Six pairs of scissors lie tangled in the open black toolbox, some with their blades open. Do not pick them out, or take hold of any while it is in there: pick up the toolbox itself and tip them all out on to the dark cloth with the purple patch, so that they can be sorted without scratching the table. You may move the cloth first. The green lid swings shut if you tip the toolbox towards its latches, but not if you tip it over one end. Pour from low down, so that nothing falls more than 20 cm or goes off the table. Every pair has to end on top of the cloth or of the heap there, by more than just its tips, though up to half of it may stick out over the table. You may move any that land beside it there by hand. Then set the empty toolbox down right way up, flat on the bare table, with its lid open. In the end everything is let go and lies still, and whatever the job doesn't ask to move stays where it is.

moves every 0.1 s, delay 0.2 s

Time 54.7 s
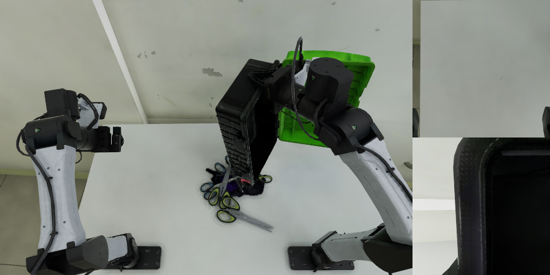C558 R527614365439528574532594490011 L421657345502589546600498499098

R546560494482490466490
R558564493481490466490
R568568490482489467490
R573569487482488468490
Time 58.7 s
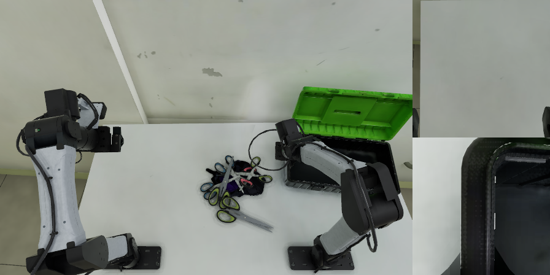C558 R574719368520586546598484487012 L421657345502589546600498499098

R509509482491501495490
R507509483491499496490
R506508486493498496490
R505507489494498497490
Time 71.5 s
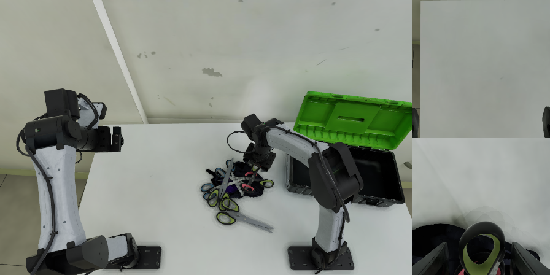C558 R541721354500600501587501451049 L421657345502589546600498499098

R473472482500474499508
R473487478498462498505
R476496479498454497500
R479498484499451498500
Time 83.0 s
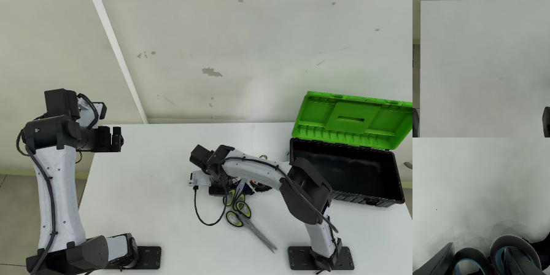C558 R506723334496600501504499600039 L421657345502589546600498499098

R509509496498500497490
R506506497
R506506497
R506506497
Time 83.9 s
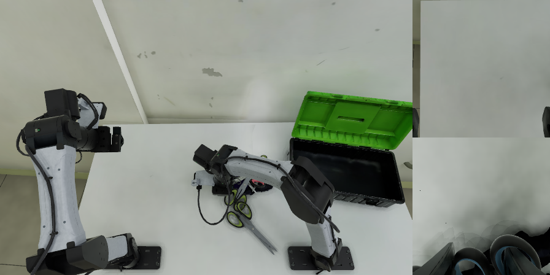C558 R508726334497600500503500600039 L421657345502589546600498499098

R503502499
R503502499
R502502499
R502502498
R502502498
R502502498
R502502498
R501502499
R501501499
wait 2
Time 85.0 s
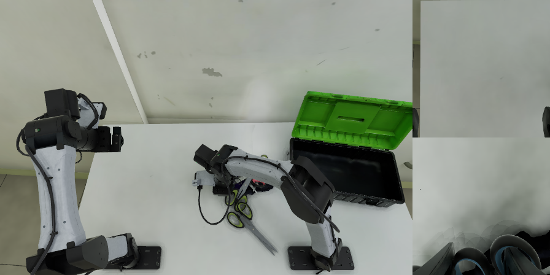C558 R509726334498600500504500600039 L421657345502589546600498499098

hold
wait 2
R499501500500500500514
R500501500500500500511
R499501500500500500510
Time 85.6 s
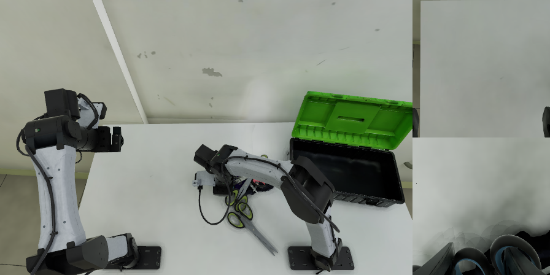C558 R509726333498600500504500600040 L421657345502589546600498499098

R499501501
R498501501
R498501501
R499493501
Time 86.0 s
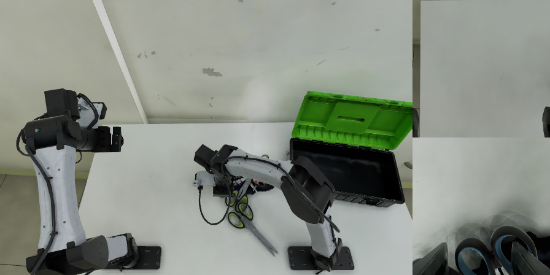C558 R509726333499600499504501600050 L421657345502589546600498499098

R499485501
R500470499
R502456497501502501500
R512455483501513502500
R523458469502524503500
R532469456502537502500
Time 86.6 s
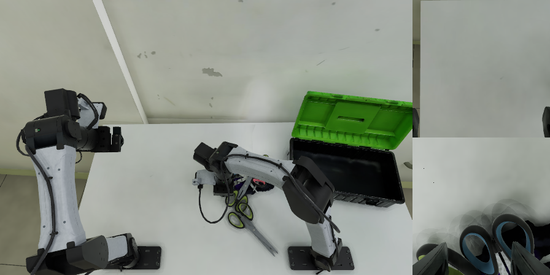C558 R511720332501600498506502600050 L421657345502589546600498499098

R534483450502545502500
R529493452502546502500
R525497458503546503500
R519495465504539505500
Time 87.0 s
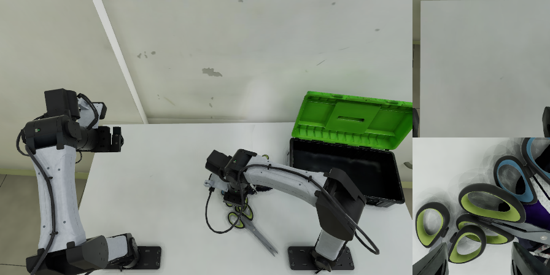C558 R524714316503600497541501591050 L421657345502589546600498499098

R516495468504532506500
R513495472504522506500
R510496475503514506500
R505496482503508505500
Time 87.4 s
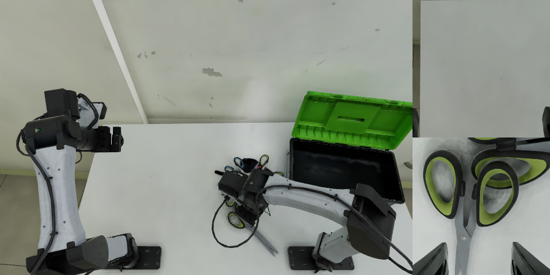C558 R533714304503600498567499574050 L421657345502589546600498499098

R502496487503505505500
R498496493503503505500
R496496497502502505500
R494496499502501505500
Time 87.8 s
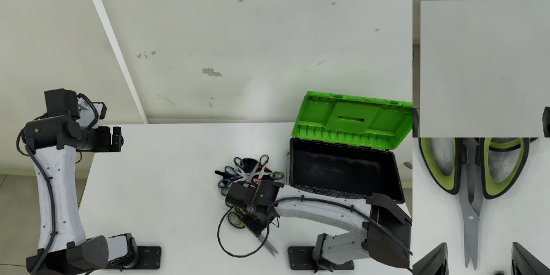C558 R537714299503600499571499570050 L421657345502589546600498499098

R493496500502501505500
R494496500502501505500
R494496500502501505500
R495496500502500504500
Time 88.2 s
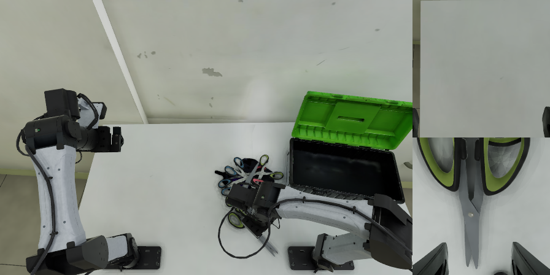C558 R536714299502600499572499569050 L421657345502589546600498499098

R496497500501500503500
R498499500
hold
hold
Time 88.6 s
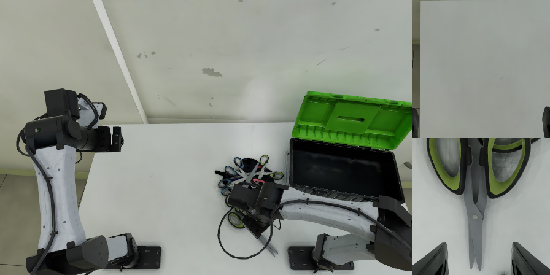C558 R535713299499600501572500569050 L421657345502589546600498499098

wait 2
R500506499500500500494
R500512498500500500494
R499521497500501500500
R496527497
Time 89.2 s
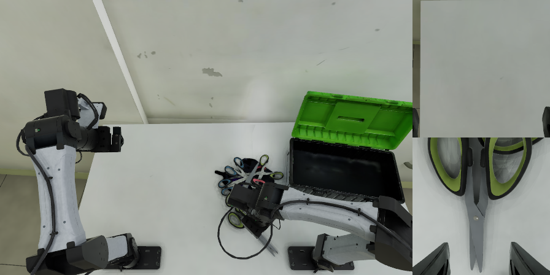C558 R536715299499600501572501569045 L421657345502589546600498499098

R495526498
R494524500
R494519502
R494518502
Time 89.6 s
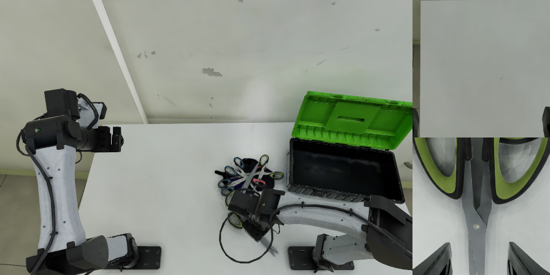C558 R536722297499600501573500569045 L421657345502589546600498499098

R495517501
R497518501
R497517501
R498516501
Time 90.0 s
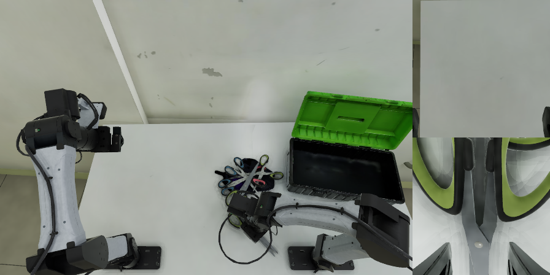C558 R535727297498600501573501568044 L421657345502589546600498499098

R498512501
R498508501
R499505501
R500505500
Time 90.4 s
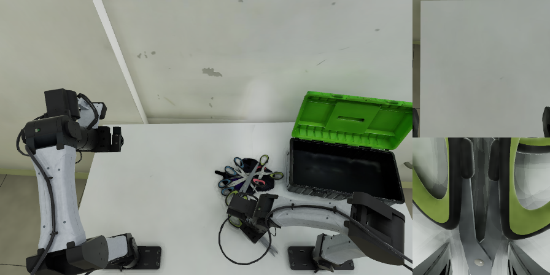C558 R535730297498600501573501568044 L421657345502589546600498499098

R500505500500501498460
R500505500500501498460
R500505500499500499476
R499505499499500499480
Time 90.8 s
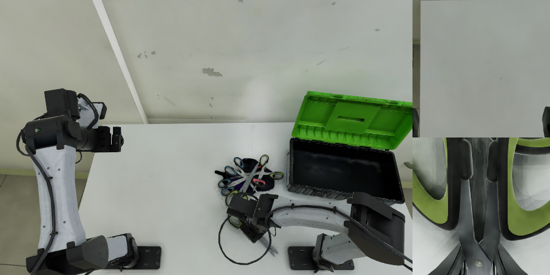C558 R535730298498600502573500568020 L421657345502589546600498499098

R500505499499500499480
R500505499499500498480
R500505499
R500505499
R500505499
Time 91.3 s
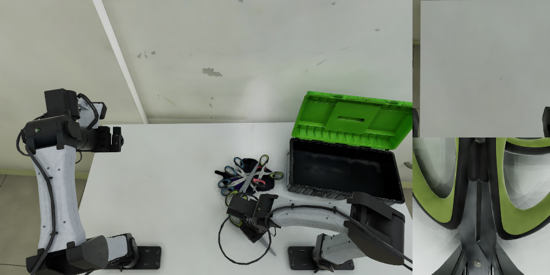C558 R535730298498600502573500568020 L421657345502589546600498499098

R500505499
R500505499
R500505499
R500505499
R500505499
R500505499
R500505499
R500505499
R500505499
R500505499
R500497499 L507503499500500500460
R500490499 L514506497500500500460
R499474499 L527513494499501500460
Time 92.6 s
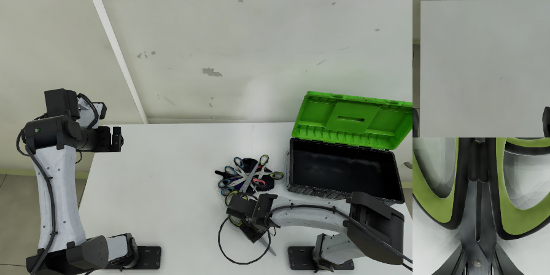C558 R535730298498600502573500568020 L421657345502589546600498499081

R499458500 L536516492498501500481
R500442502500506501490 L548521490496503501489
R504433502501511501490 L555526489494503501500
R517439504500524499490 L561531488491505502500
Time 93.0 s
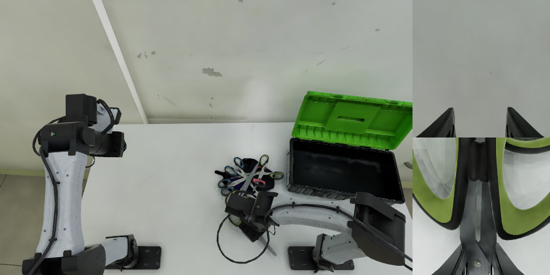C558 R533721298497600501574502567020 L434663342506591542600498491041

R528449506499534496490 L562532487490505503500
R537463509498542495490 L563533488489506504500
R540471511498545496490 L564536489487507505500
R539477512499546497490 L564538489486508506500
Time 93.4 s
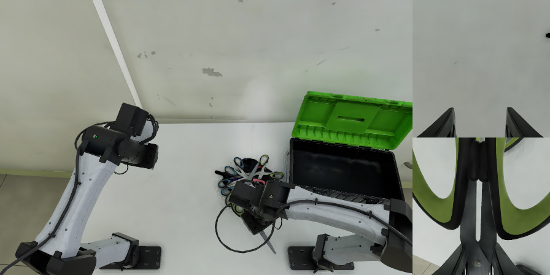C558 R536705299496600501589503546020 L458672336510595531597498474041

R536480513500546498490 L564537489486509506500
R534482513500546499490 L566534488487509506500
R533483513500546499490 L569529489489510505500
R534483513500546499490 L571528488490509505500
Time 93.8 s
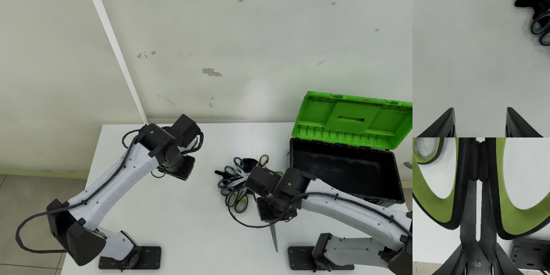C558 R547701303499600501600501501020 L480686331505599512592501460041

R534483512500546499490 L571529486490509505500
R535482513501545499490 L565531486492506505500
R535481514501545499490 L558531485493504504500
R536481514501541499490 L544532487495500503500
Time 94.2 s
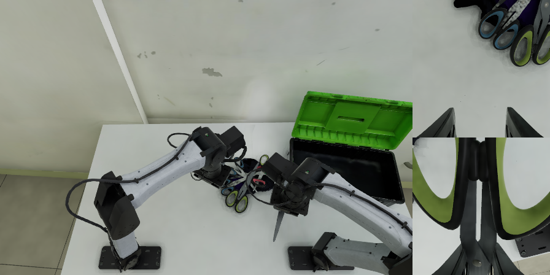C558 R556698308500600500590500456020 L505696328502600503585500447041

R536481513501537499490 L535533491497498502500
R533483511501527499490 L524532495499497502500
R530483509501519499490 L519529498500497501500
R523485506501510499490 L513521499
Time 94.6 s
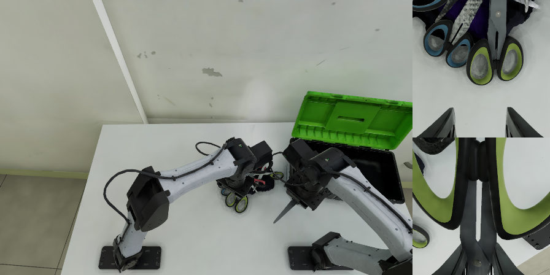C558 R567694314500600500562500422020 L519708324499600499583500445041

R519487504501504499490 L508516499
R512490500 L502513498
R508492499 L498512497498498503500
R505492498 L496511497498499504500
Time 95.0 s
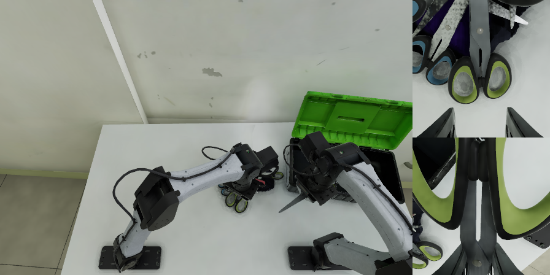C558 R572693316500600501556501417020 L523710324503600501584498446041

R505492499 L495511496498499505500
R505492499 L494511496498499505500
R505492499 L494510496498499505500
R504493499 L494508496498499504500
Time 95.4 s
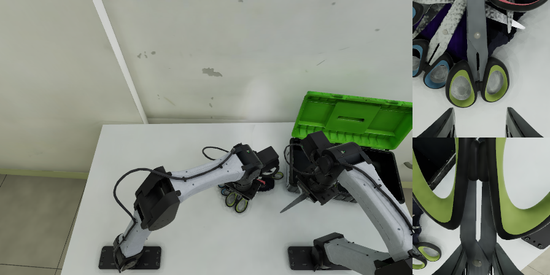C558 R572692316500600500557500418020 L523711325502600501584498446041

R504496499 L495505496499499503500
R503498499 L495503497
R502499500 L497501498
L498499500
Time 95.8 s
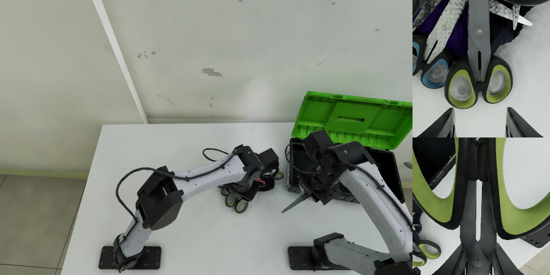C558 R573691315500600501557501418020 L522713324500600499585500447041

hold
hold
hold
hold
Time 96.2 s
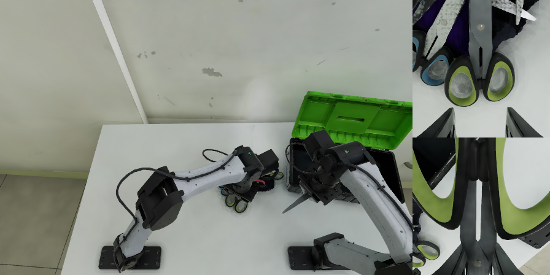C558 R573691315501600501557500418020 L522713323499600499585500447040

hold
L500506500
L500512499
L500524498500499500500
L502530498
L505529500501499497500
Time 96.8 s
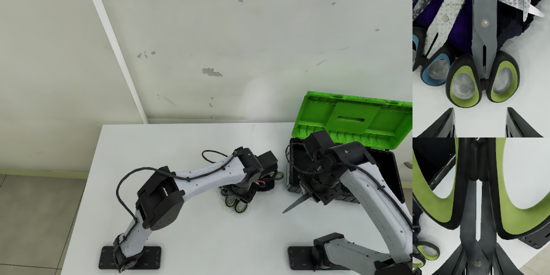C558 R573691315501600501557500418020 L520717323497600498585502447040

L507526501501499497500
L509521503502499496500
L509519503502500496500
L507518502501500497500
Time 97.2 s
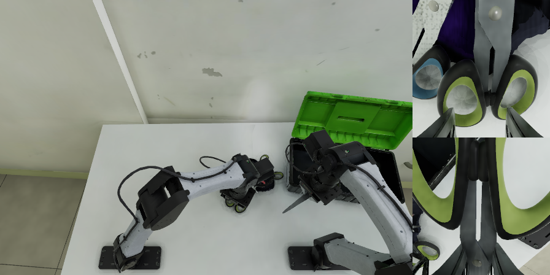C558 R573691315501600501557500418020 L519724322496600498585502448040

L507518502
L506518502
L504518502
L504514501
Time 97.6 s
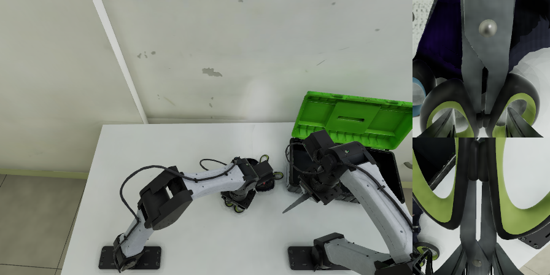C558 R573691315501600501557500418020 L520729322498600499585501448040

L504510501
L503510501
L503510501
L503510501500500499460
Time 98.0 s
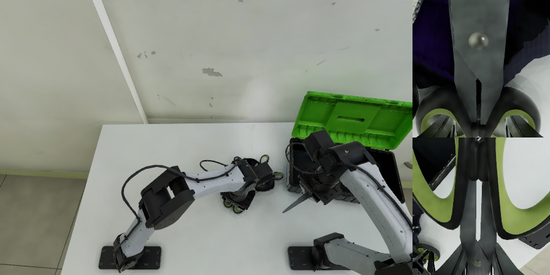C558 R573691315501600501557501418020 L520730322498600499585501448040

L502510501500500499460
L501510501500500500474
L500509501500500500474
L499509500500500501474
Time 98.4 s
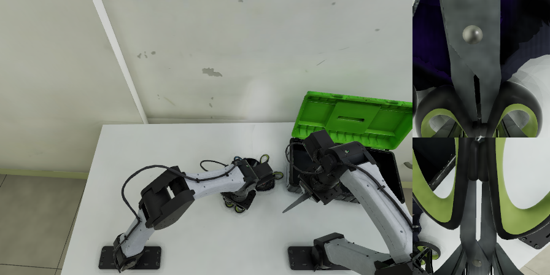C558 R573691315501600501557501418020 L521730322499600499585500448027

L499509500
L499509500
L499509500
L499509500
L499509500
L499509500
L499509500
L499509500
L499509500
L499509500
L499509500
L499509500
L499509500
L499502500
L499495500
L500480502
L502465504
L506461520497499501490
L510464535495498502490
L509479543493498504490
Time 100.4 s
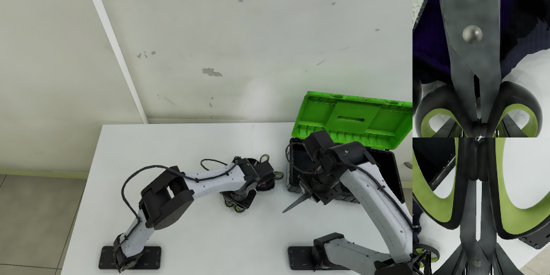C558 R573691315501600501557501418020 L522725323498600499585501448027

L500493542490498506490
L493503523489500507490
L492507507490502505490
L493508497493503504490
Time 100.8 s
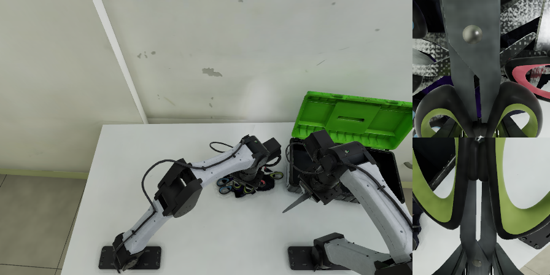C558 R573691315501600501557501418020 L528723339496600495588501453027

L494510495495502503490
L494509496495502502490
L494509495495502502490
L493509495495502502490
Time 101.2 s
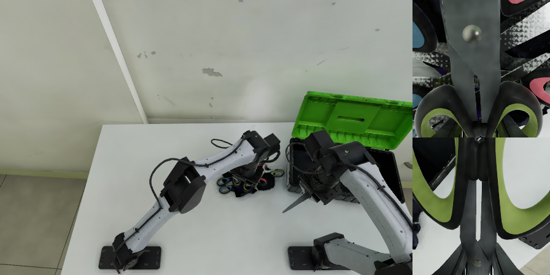C558 R573691315501600501557501418020 L528724340495600493588501452027

L493509496495502503490
L493508496495502503490
L493508496495502503490
L493508496495502503490
L493508496496501503490
L493508496496501503490
L493508497496500503490
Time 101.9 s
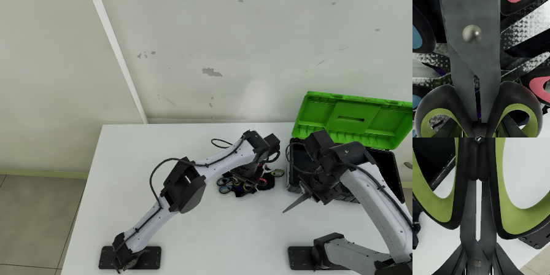C558 R573691315501600501557501418020 L528724339495600492587500451026

L493508497496500503490
L493508497497500503490
L493508497497500503490
L493508496497500503490
L495505497497500503517
L497502498497500503517
L497495499497501502516
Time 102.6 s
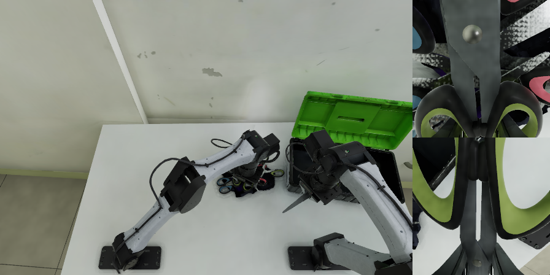C558 R573691315501600501557501418020 L528724339495599491587500451034

L497488500499502501500
L497475501502505499500
L498461501504507496500
L490445504508512492500
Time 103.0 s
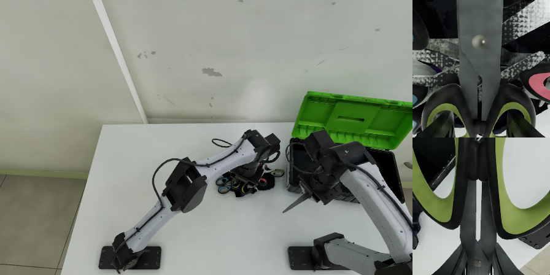C558 R573691315501600501557501418020 L526724338492599488586500448042

L482430506512516487500
L464425508516521483500
L454426514520524478500
L449438517521526476500
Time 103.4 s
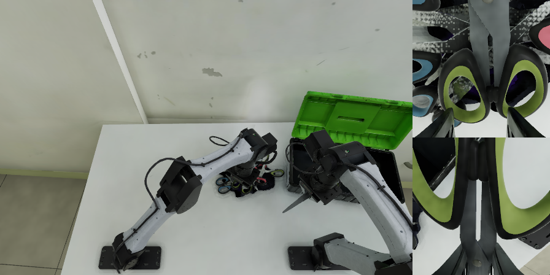C558 R573691315501600501557501418020 L519715336494599490579499438042

L453448520522527475500
L461455519522527477500
L466457517521526478500
L473458514519524481500
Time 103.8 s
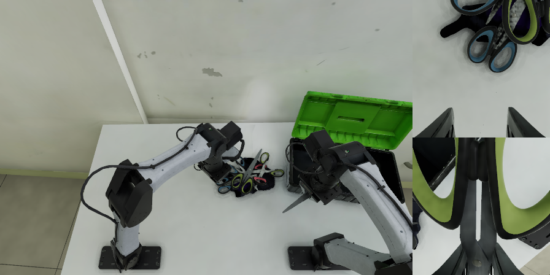C558 R573691315501600501557501418020 L497703338510600502564495423042

L476460512516521483500
L481464509514517485500
L484468506512514487500
L491471503510511490500
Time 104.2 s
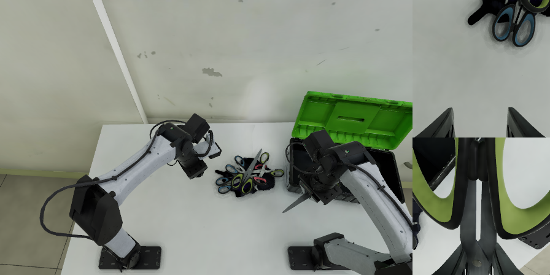C558 R573691315501600501557501418020 L483696341523597509548496413042

L496473502509509491500
L501476501508507492500
L503478500507505493500
L504478500507503493500
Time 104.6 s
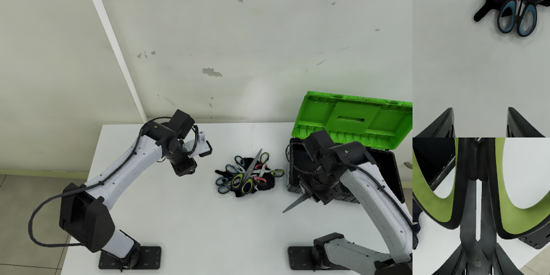C558 R573691315501600501557501418020 L480695342527596509543497410042

L504479500506502493500
L504479501506501494500
L504478501506501494500
L504481501506500494500
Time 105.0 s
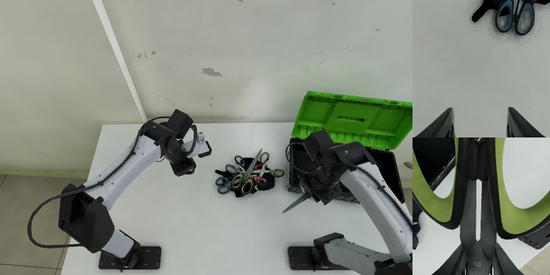C558 R573691315501600501557501418020 L480694342528596509541497409042

L503486502505500496500
L503492503503500498500
L502497504
L502499504
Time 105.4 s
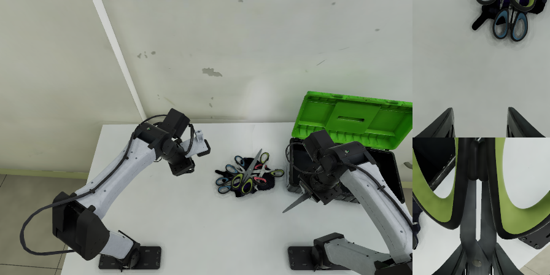C558 R573691315501600501557501418020 L481690341532594513540499408042

L502499504
L502499504
L501500503
L501501502
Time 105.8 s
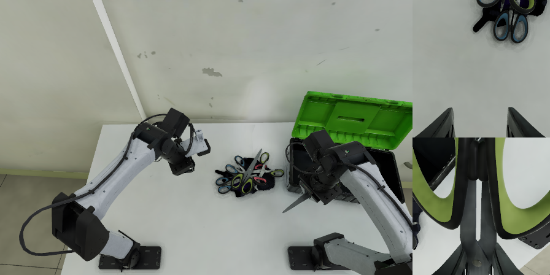C558 R573691315501600501557501418020 L481689341533593514540500408042

L500503500
L500502500
hold
hold
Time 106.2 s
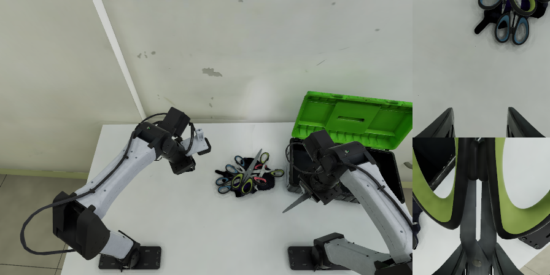C558 R573691315501600501557501418020 L481689342533593514540500408042

R494502504
R488503508
R475507517
R465509525
R454512532501504500490
R449513537502507501490
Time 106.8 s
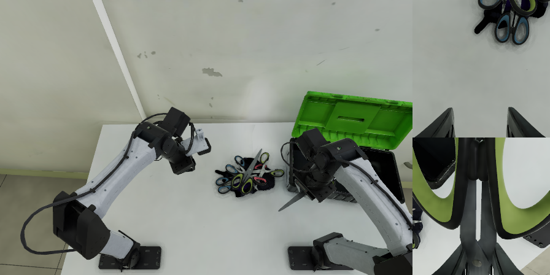C558 R567692319501600499559499419020 L481689342533593514540500408042

R445514539503512501490
R445514540503515501490
R445516538502516501490
R446518537502517501490
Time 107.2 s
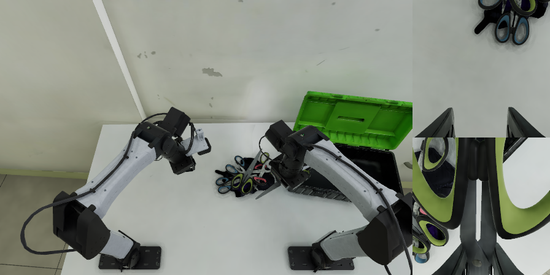C558 R550697331502600499554498416020 L481689342533593514540500408042

R455528530501515501490
R464537524501514501490
R478542514500510500490
R486541509501507500490
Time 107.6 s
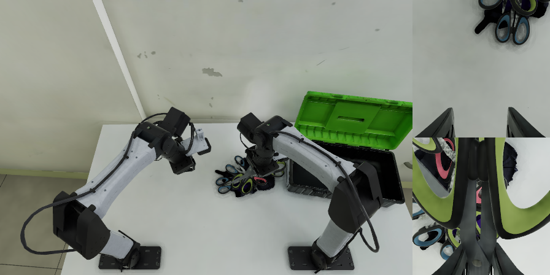C558 R535705342502600500543499410020 L481689342533593514540500408042

R492536504500504500490
R495533501
R496527501
R498524499
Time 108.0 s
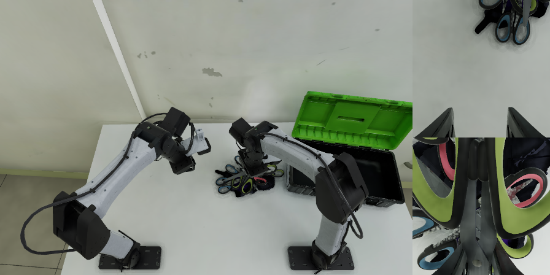C558 R532715345501600501537500407020 L481689342532593514540500408042

R499517497
R500513495
R501510494
R502509493
